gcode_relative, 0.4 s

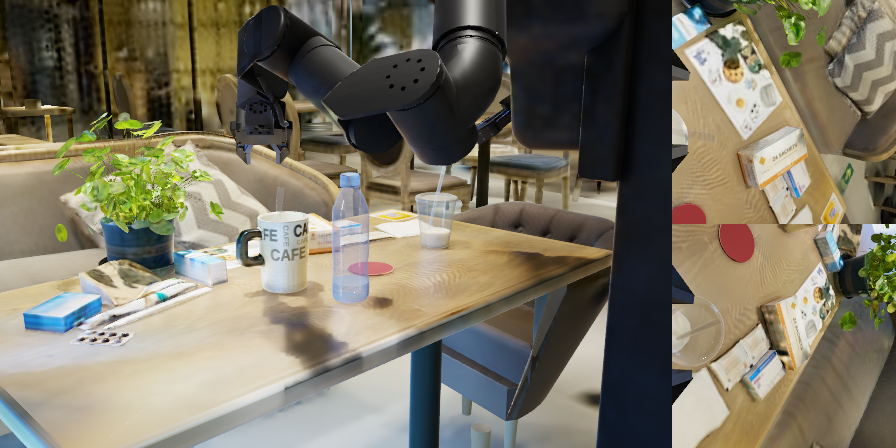R 293 -243 244, 59 55 -59, 68 -73 1, 43. L 365 288 245, 60 -51 -62, -65 -76 -1, 43. Camera -578 1040 402, 70 -68 -23, -70 -71 0

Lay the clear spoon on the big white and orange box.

T1 G91 G1 X-2.6 Y3.4 Z-0.5 A0.5 B0.0 C0.9 S42.8
T2 G91 G1 X0.2 Y-9.3 Z-6.8 A0.6 B0.8 C-7.1 S42.2
